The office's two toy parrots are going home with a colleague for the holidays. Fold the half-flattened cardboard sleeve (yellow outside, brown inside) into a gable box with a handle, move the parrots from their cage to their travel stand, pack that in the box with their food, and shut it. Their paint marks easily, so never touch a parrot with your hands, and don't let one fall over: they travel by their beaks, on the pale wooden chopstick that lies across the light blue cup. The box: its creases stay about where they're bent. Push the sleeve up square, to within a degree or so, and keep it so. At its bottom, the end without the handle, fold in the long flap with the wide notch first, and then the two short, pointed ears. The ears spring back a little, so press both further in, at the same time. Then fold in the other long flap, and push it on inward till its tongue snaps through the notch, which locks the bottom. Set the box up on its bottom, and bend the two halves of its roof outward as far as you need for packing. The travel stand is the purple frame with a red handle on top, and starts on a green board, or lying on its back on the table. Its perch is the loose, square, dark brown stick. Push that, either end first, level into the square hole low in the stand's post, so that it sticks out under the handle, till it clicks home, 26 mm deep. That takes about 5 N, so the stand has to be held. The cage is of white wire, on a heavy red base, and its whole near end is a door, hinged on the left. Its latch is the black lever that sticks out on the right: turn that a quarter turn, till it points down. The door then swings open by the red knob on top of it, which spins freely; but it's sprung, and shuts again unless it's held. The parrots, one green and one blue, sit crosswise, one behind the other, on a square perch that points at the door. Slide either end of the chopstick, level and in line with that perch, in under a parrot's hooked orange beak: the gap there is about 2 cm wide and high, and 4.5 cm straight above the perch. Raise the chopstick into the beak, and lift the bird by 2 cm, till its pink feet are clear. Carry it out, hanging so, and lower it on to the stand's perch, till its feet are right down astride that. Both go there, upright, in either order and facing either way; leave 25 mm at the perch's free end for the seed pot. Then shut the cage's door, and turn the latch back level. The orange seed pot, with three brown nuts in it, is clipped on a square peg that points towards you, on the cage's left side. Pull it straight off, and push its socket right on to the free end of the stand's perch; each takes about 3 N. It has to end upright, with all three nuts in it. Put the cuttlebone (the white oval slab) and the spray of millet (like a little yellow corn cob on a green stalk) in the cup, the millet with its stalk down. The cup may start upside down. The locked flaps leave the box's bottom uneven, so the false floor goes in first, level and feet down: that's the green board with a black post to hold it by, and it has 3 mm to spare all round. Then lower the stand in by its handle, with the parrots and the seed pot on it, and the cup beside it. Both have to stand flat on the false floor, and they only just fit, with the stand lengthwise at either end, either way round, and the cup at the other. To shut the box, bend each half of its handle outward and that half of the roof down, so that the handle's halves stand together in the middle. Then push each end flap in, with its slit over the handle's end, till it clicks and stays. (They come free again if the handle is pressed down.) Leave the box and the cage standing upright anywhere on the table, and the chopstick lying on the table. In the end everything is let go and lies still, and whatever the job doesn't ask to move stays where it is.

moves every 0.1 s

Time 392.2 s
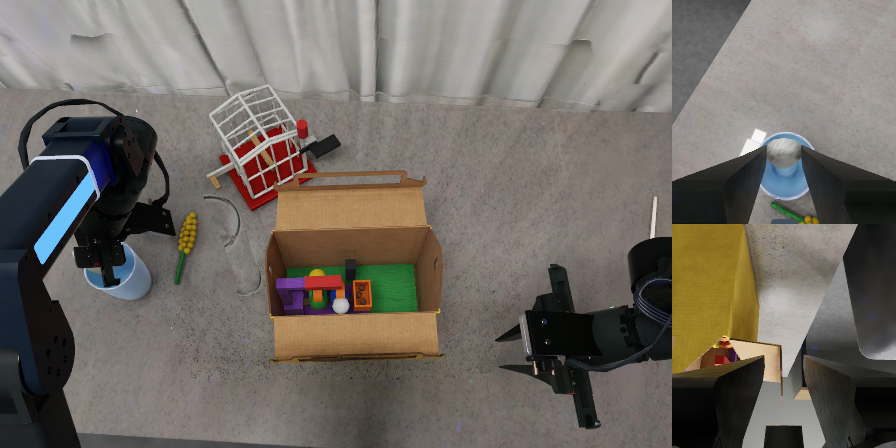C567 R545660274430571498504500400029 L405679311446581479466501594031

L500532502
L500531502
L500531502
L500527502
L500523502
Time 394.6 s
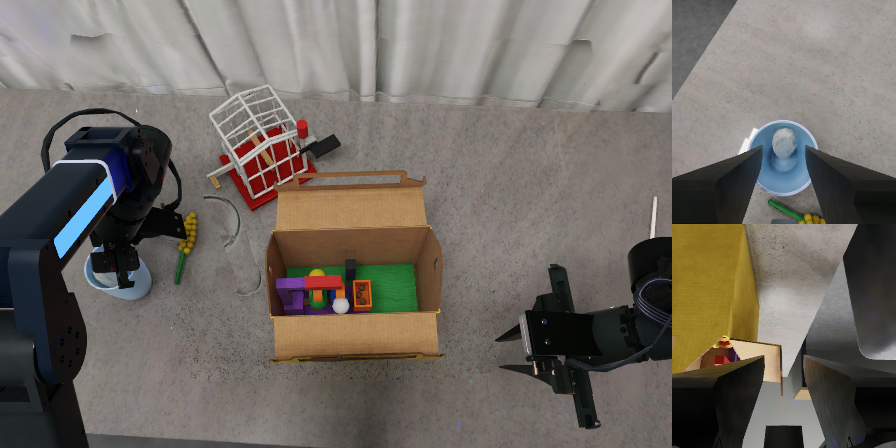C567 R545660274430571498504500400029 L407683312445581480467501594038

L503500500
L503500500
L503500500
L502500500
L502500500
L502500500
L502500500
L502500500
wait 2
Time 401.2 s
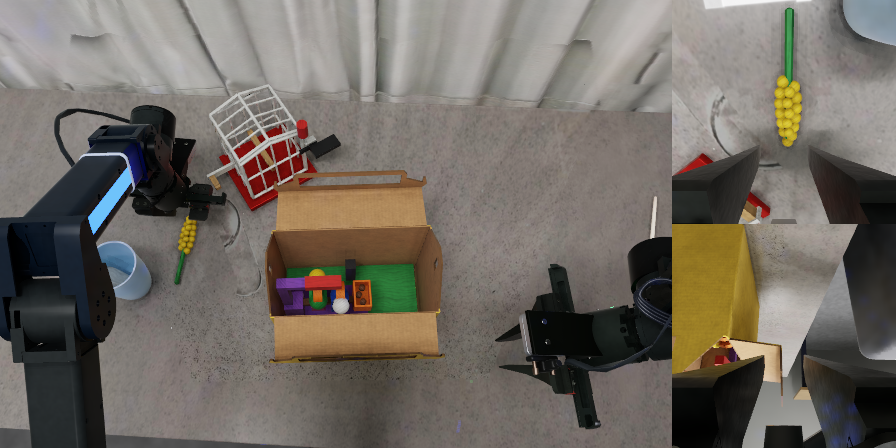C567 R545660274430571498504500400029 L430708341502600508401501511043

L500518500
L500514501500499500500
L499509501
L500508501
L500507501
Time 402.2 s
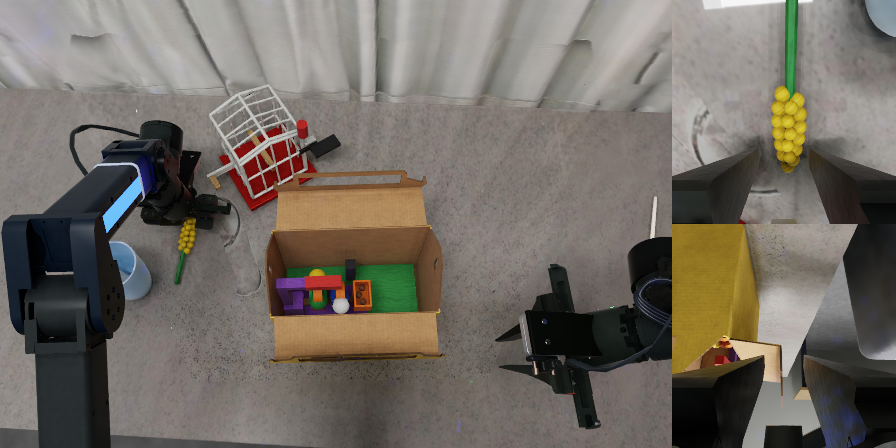C567 R545660274430571498504500400029 L430718341502600507401501510043

hold
hold
hold
hold
L500500500500500500460
L500500500500500500460
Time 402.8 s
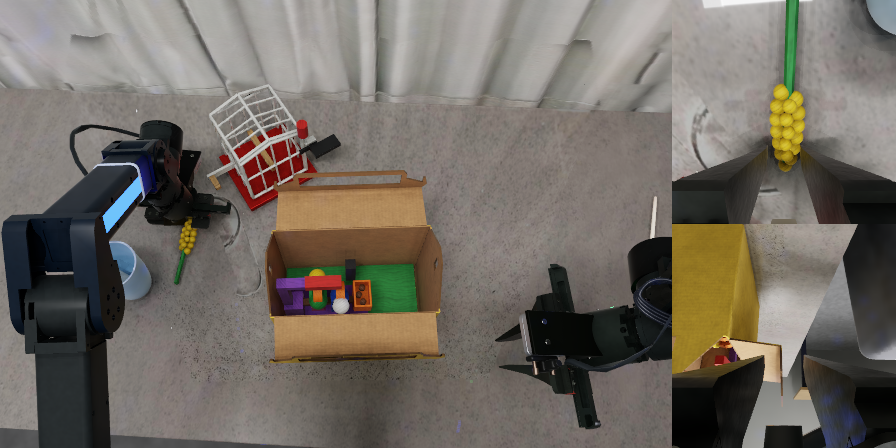C567 R545660274430571498504500400029 L430718341502600508401501510029

L500500500500500500471
L500500500500500500478
L500500500500500500478
L500501500500500500478
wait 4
L498477496502497502490
L497454493504494504490
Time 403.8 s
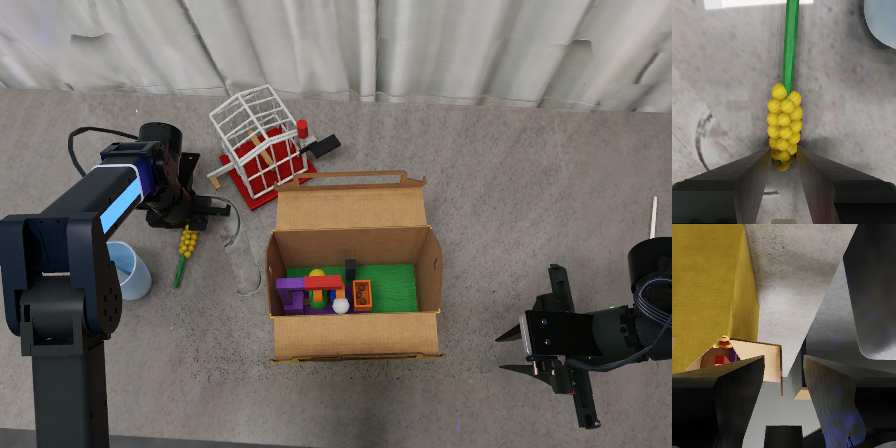C567 R545660274430571498504500400029 L430715338501600507400500508022

L493443491508489507490
L490446490512485510490
L489454485512483511490
L491455486513483512490
L490452488514483512490
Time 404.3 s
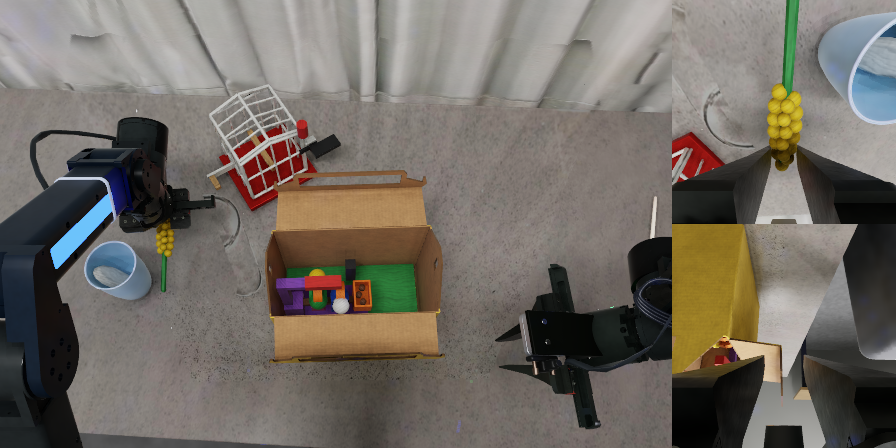C567 R545660274430571498504500400029 L426694332485597520402488487022

L489452487513482512490
L488452486513482511490
L487453485513482511490
L486458486513482512490
L485463487513482512490
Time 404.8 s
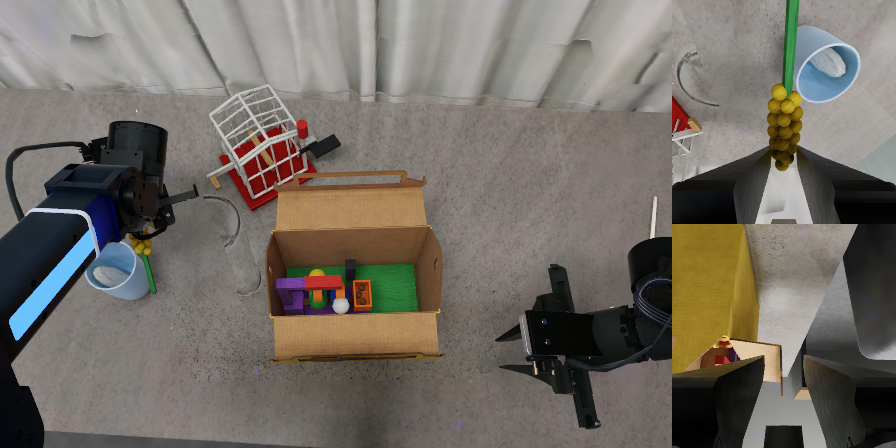C567 R545660274430571498504500400029 L421673324461586531413476456022

L483470488513482512490
L482473490513482512490
L481477492513482512490
L480479493513482512490
L479482494514482513490
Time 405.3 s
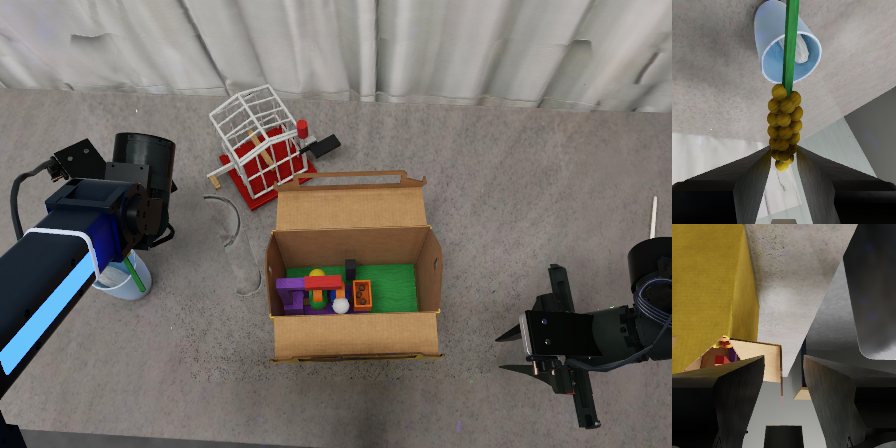C567 R545660274430571498504500400029 L414665320439573531433473431022

L478484494514482513490
L478486495514482513490
L477489496514482513490
L477492496513482513490
L477492496514482512490
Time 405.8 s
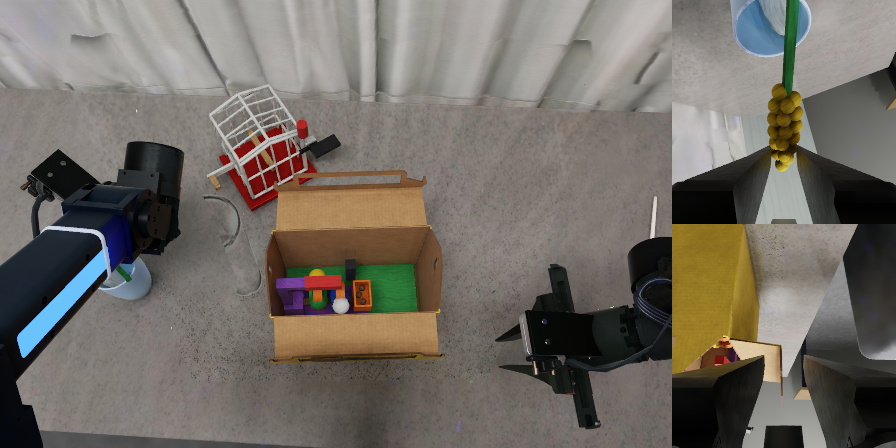C567 R545660274430571498504500400029 L406663318420555525457478412022

L477492496514482513490
L477491495514482513490
L479492495512484512490
L482492495510486511490
L485492495508488510490
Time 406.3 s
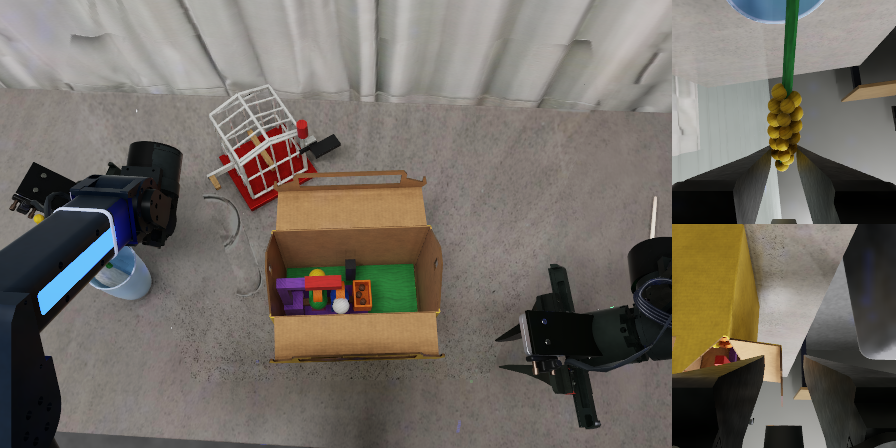C567 R545660274430571498504500400029 L397662317409539512483490402022

L490492496505493507490
L492492496504494506490
L491493497505494506490
L490494496505493507490
L490493496504493507490
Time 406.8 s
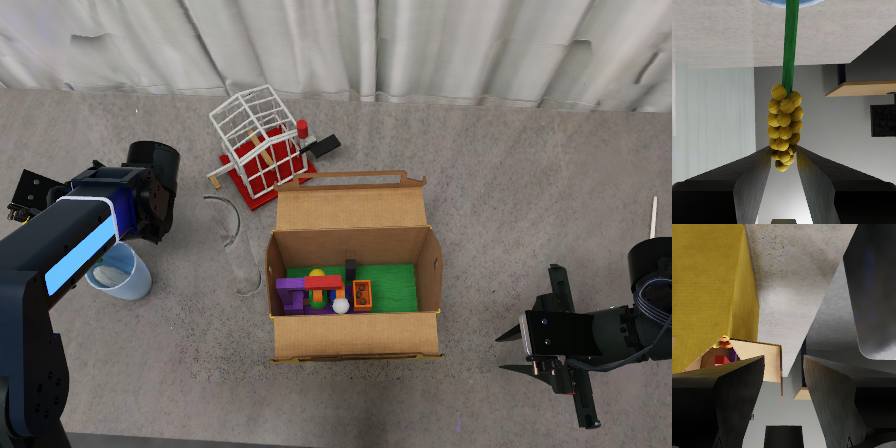C567 R545660274430571498504500400029 L394662316406534506492497400022

L491492497504493507490
L494493497502496506490
L496493497501498504490
L498493498500499503490
L498493499499500503490
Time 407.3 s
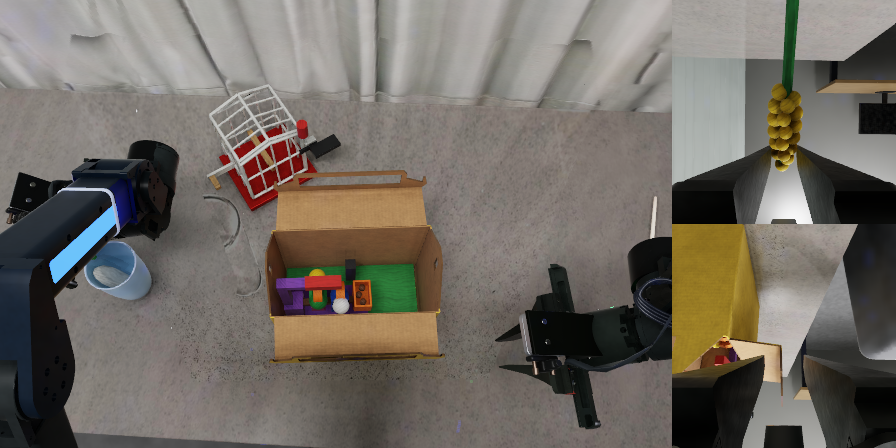C567 R545660274430571498504500400029 L392662316405530502498501400022

L499493499499500503490
L499494499500500503490
L499493499499500503490
L498493499499500503490
L498493499499500503490
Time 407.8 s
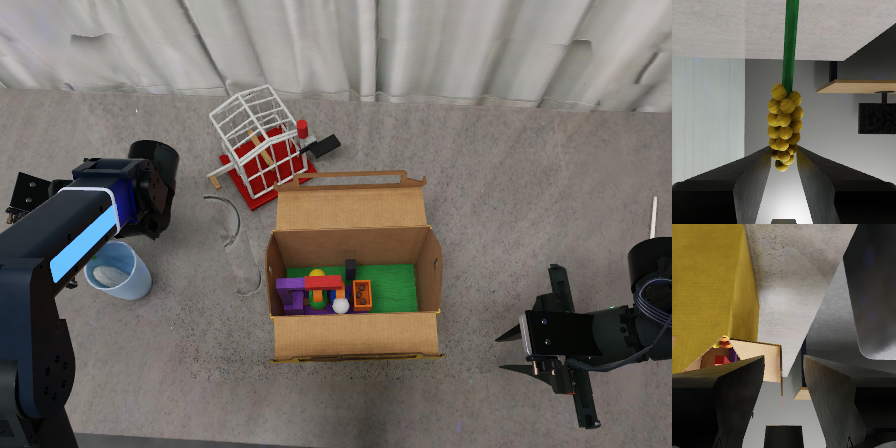C567 R545660274430571498504500400029 L392662316405530502499501400022

L499494499499500503490
L499494499499500503490
L498493499499500503490
L498493499499500503490
L499493499499501503490
L499493499499501503490
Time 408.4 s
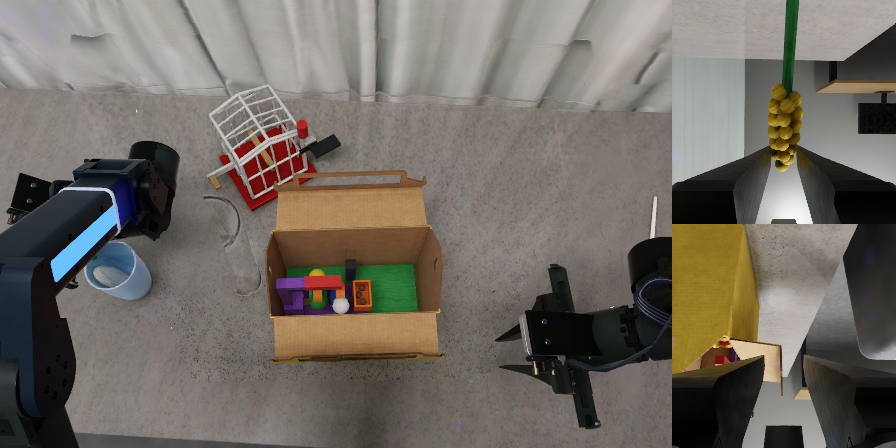C567 R545660274430571498504500400029 L392663316405530501499501400022

L499493499500500503490
L498491499500500503490
L498491499500500503490
L499492499499500503490
L499491499
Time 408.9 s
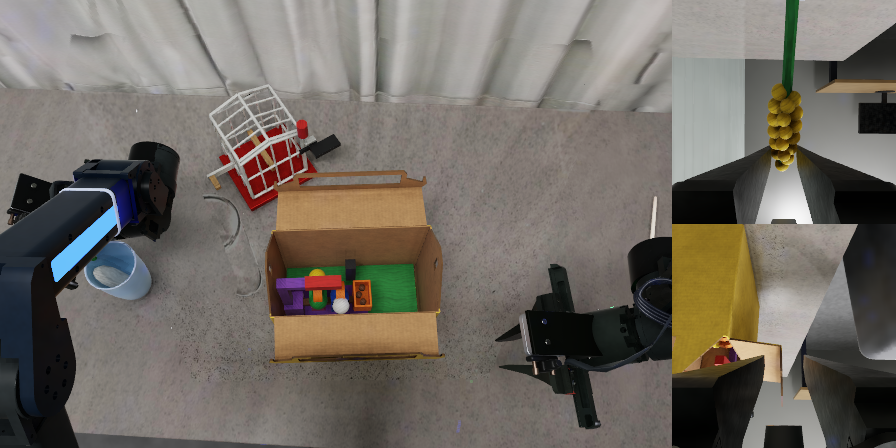C567 R545660274430571498504500400029 L392663316405530501499501400022

L499492499499500503490
L498493499
L498493499
L499493500
L499493500
L499493499
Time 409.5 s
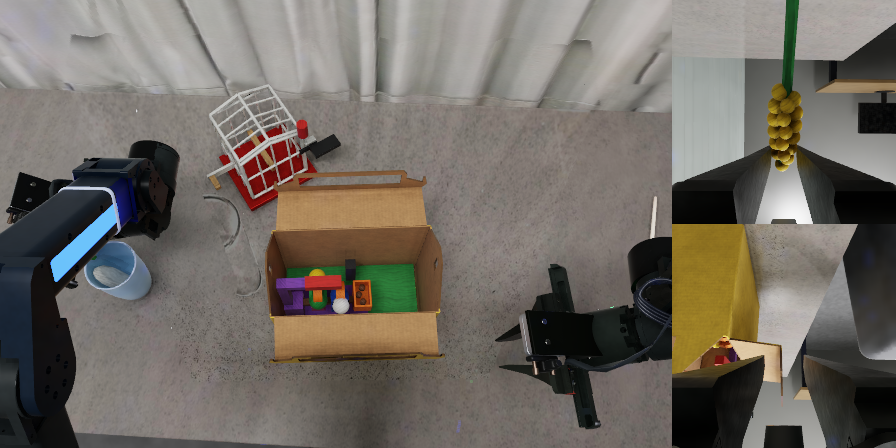C567 R545660274430571498504500400029 L392662316405530501499501400022

L498493499499500503490
L498493499
L499493499499501503490
L499493499499501503490
L498493499
L498492499
L499491499
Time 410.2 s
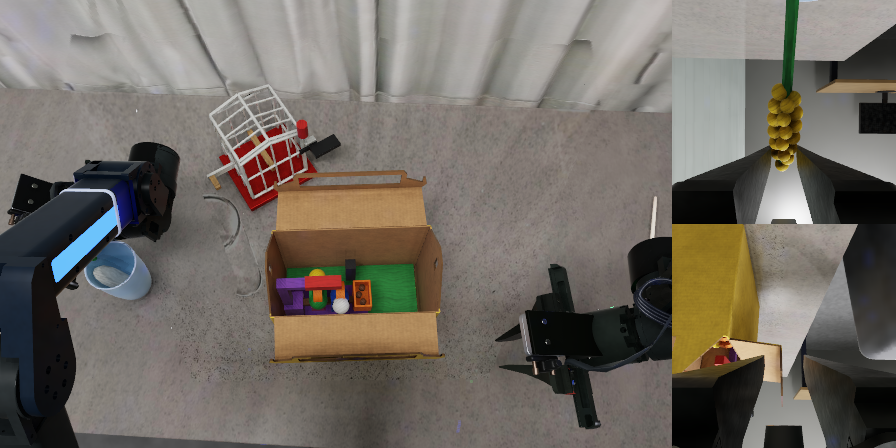C567 R545660274430571498504500400029 L392663316405530502498501400022

L499491499
L499491499
L498486499500500504490
L498481498500500505490
L498485499500500504490
L499491499500500503490
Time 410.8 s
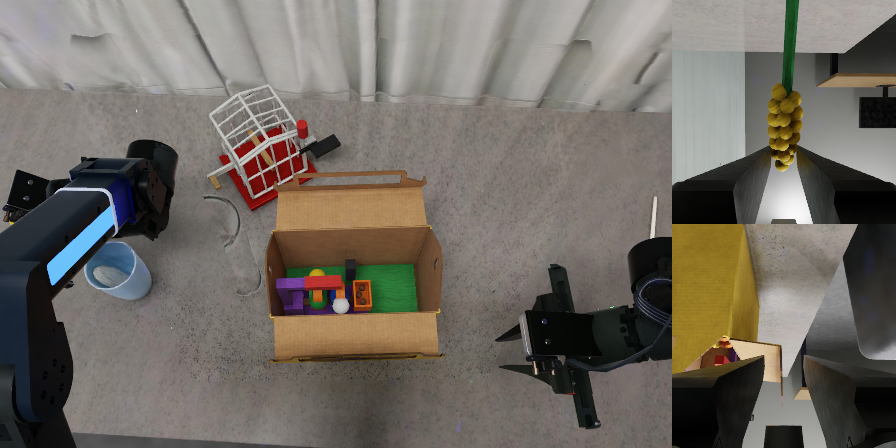C567 R545660274430571498504500400029 L391660315404527502498500400022

L499494499
L499495499
L499495499
L499495500
L500495500
L500495500
L499495500
L499495499
L499495500
L499495500
L499495500
L499495500
L500495500
L500495500
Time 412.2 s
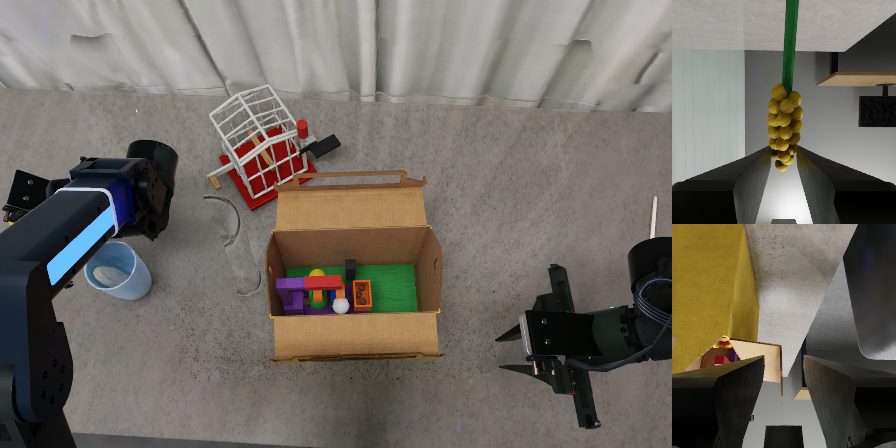C567 R545660274430571498504500400029 L391659315404526502498500400022

L499496499
L499496499
L500496500
L500496500
L499497500
L499497499
L500497500
L500497500
L500497500
L502506500499500500490
L505516500499500499490
L507526500
L510529499
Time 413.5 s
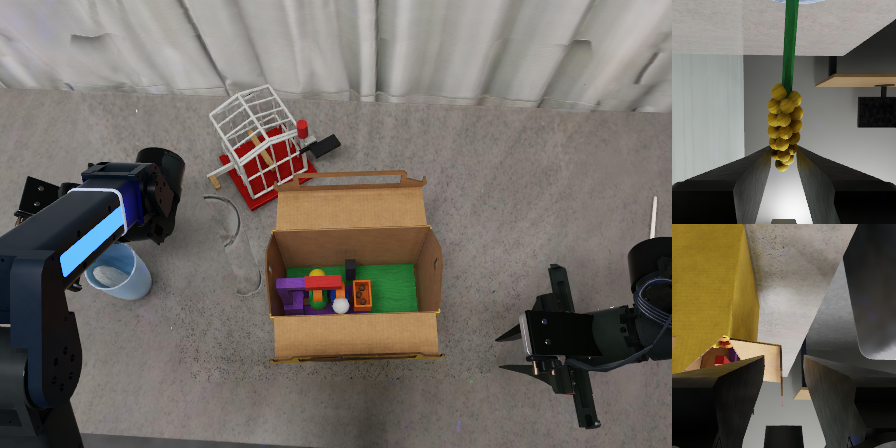C567 R545660274430571498504500400029 L392665315403526501499500400022

L512531499
L512532499
L512532499
L512532499
L511528498
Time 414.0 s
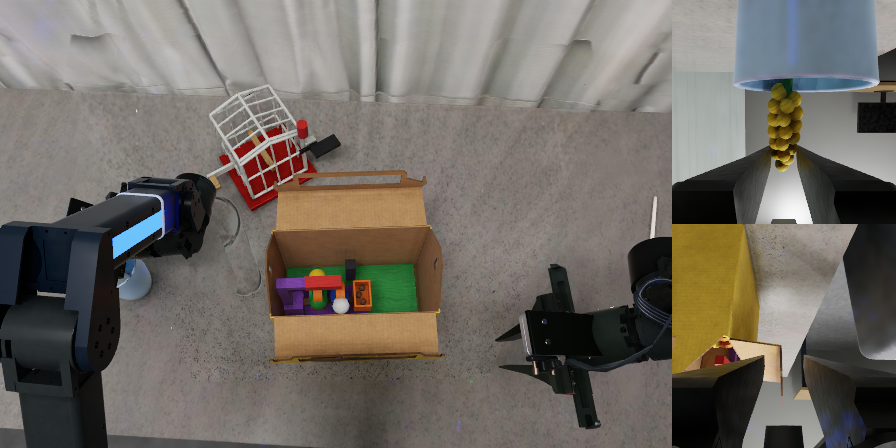C567 R545660274430571498504500400029 L398680315404526501499500400022

L509525498
L507520498
L507517498
L504510498499499499516
L502505497499499499516
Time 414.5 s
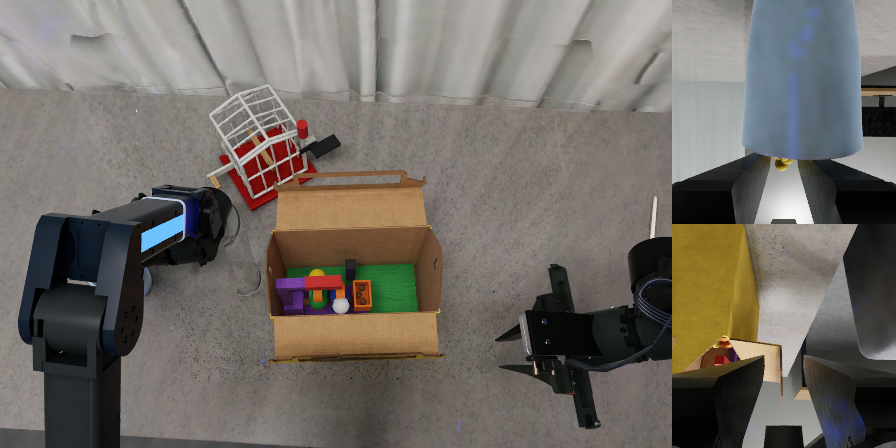C567 R545660274430571498504500400029 L400687316404526501499501400029

L501502498499500499514
L500502497
L500501498
hold
hold
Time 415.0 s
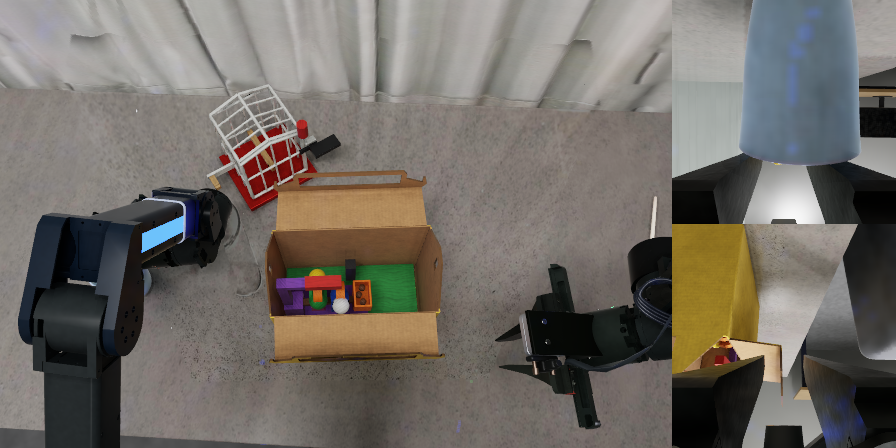C567 R545660274430571498504500400029 L400688315404527501499501400037

hold
hold
hold
hold
L505489499
L510477499
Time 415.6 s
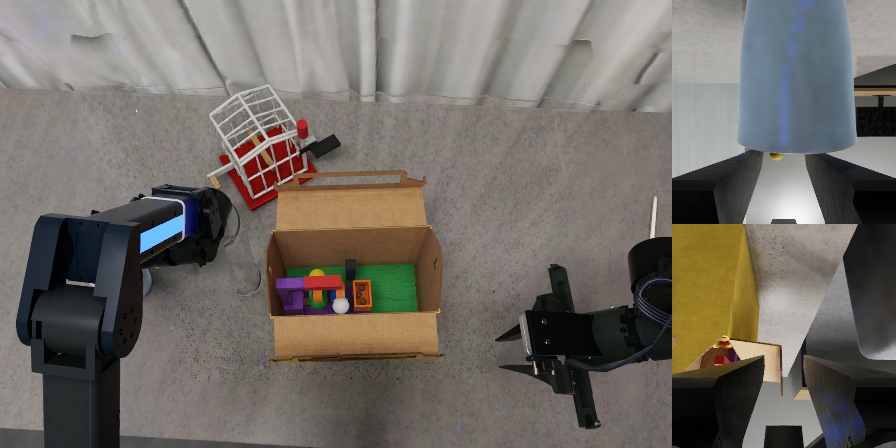C567 R545660274430571498504500400029 L401685315404527501499499400037

L513470500
L514470499
L508482498
L503493498
hold
